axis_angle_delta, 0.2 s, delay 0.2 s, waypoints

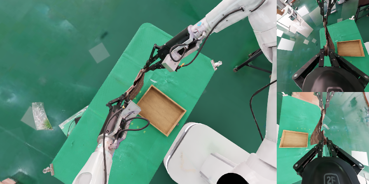R 512 -226 479, 36 62 -69, 91 -6 42, 12. L 520 -77 477, 22 -66 -72, -94 7 -35, 12. Camera 443 -52 1244, 6 -9 -99, -83 -55 0

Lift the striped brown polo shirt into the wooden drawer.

right position: 0.0 0.0 0.0; rotation: 0.44 0.46 0.77 0.1; gripper: 0.0
left position: 0.1 0.0 0.0; rotation: -0.75 0.48 0.45 0.1; gripper: 0.0
